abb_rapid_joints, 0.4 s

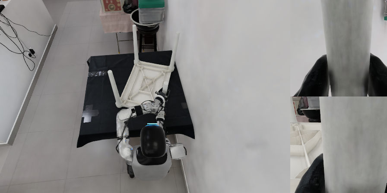R joints -29 9 -9 41 -15 -28 -21, 407 -118 85, 98 -20 8, -20 -98 1, 40. L joints -114 29 -84 10 69 -4 -38, 394 -124 330, 82 -53 -20, 55 84 2, 32. Camera -186 40 1159, 55 -2 -84, -5 -100 -1
T_ROB_R: MoveAbsJ [-29.3,9.2,-8.9,40.6,-15.0,-27.5,-20.8], vmax, fine, tool0;
T_ROB_R: g_MoveTo 40.4;
T_ROB_L: MoveAbsJ [-113.8,28.9,-83.6,10.1,68.6,-4.1,-37.9], vmax, fine, tool0;
T_ROB_L: g_MoveTo 31.7;

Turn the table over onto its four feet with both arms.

T_ROB_R: MoveAbsJ [-29.4,8.7,-8.4,40.8,-15.0,-28.8,-20.2], vmax, fine, tool0;
T_ROB_R: g_MoveTo 0.0;
T_ROB_L: MoveAbsJ [-114.1,29.3,-83.0,9.9,69.0,-3.4,-38.0], vmax, fine, tool0;
T_ROB_L: g_MoveTo 0.0;
